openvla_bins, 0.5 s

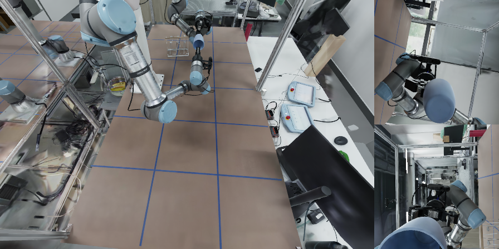R 79 -538 1147, 8 -85 52, 0 52 85, 4. L 90 -701 1216, -8 82 -57, 18 -55 -81, 88. Camera 1000, 0 -58 -82

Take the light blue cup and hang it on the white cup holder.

128 128 128 127 128 128 0 124 158 108 130 127 127 255
